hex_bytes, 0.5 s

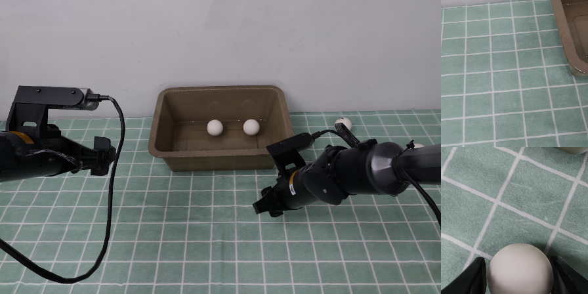R 100 529 358, -18 90 40, 91 0 42, 39. L -237 366 344, 8 71 70, 99 -1 -11, 99. Camera 557, -2 72 69, 100 3 0

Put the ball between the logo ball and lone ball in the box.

85A8017427FE80480AA8F800800800800800800000
